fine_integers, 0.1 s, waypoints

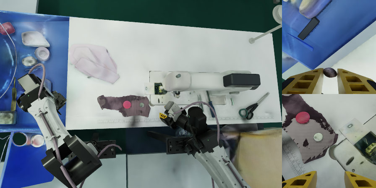R 171 -97 81, 45 55 -70, 77 -63 0, 33. L 203 382 66, -2 -2 -100, 71 -71 0, 15. Camera 147 197 936, 12 -21 -97, -2 -98 21
17083,-9681,8055,-23712,-11237,-9961,3306,20328,38188,6626,28956,11981,-457,1525

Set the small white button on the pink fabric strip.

17078,-9687,8028,-23709,-11267,-10009,3276,20520,30927,7910,30253,8087,-201,0
